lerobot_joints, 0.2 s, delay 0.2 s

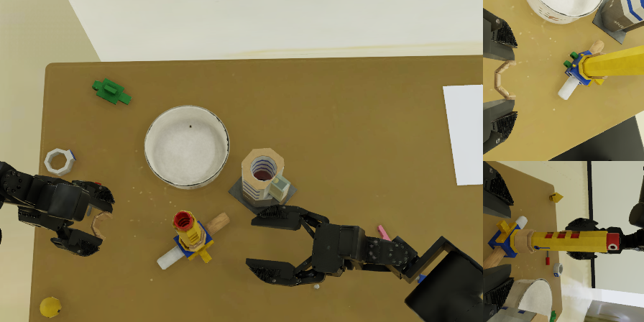R joints 4 -46 38 -96 -21 -19 37, 296 -48 117, 23 94 -26, 97 -24 1, 58. L joints -22 52 -37 -97 -8 2 -79, 353 211 101, -17 -47 -87, -94 35 0, 47. Camera 154 -16 1156, 27 -3 -96, -10 -100 0
{"right_j1.pos": 4.5, "right_j2.pos": -46.0, "right_j3.pos": 37.7, "right_j4.pos": -95.7, "right_j5.pos": -21.1, "right_j6.pos": -18.6, "right_j7.pos": 37.1, "right_grip.pos": 71, "left_j1.pos": -21.6, "left_j2.pos": 52.3, "left_j3.pos": -37.3, "left_j4.pos": -96.5, "left_j5.pos": -7.9, "left_j6.pos": 1.8, "left_j7.pos": -78.8, "left_grip.pos": 58}

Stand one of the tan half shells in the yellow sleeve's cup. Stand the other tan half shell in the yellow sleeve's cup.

{"right_j1.pos": 4.5, "right_j2.pos": -46.0, "right_j3.pos": 37.7, "right_j4.pos": -95.7, "right_j5.pos": -21.1, "right_j6.pos": -18.6, "right_j7.pos": 37.1, "right_grip.pos": 72, "left_j1.pos": -18.5, "left_j2.pos": 48.0, "left_j3.pos": -38.7, "left_j4.pos": -107.4, "left_j5.pos": -11.9, "left_j6.pos": 18.1, "left_j7.pos": -75.3, "left_grip.pos": 4}
